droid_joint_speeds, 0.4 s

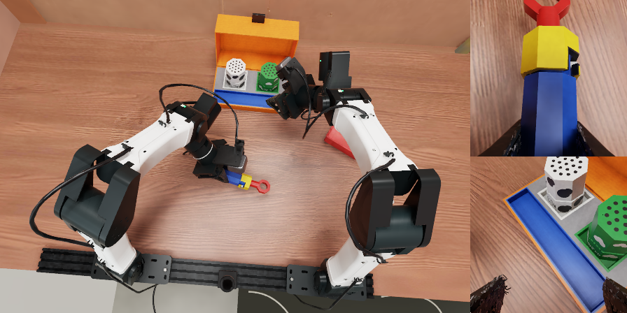R joints 8 110 81 -25 -33 -31, 464 -99 137, 42 60 -68, 78 -62 -7, 67. L joints -24 110 72 -57 37 75, 252 24 64, -30 -51 -81, -95 20 23, 32. Camera 56 -8 814, 32 2 -95, 7 -100 1

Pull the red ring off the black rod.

[0.09, -0.51, -0.35, -0.61, -0.29, -0.37, 0.30, 0.67, 0.26, 0.37, -0.84, 0.08, 0.79, 1.00]
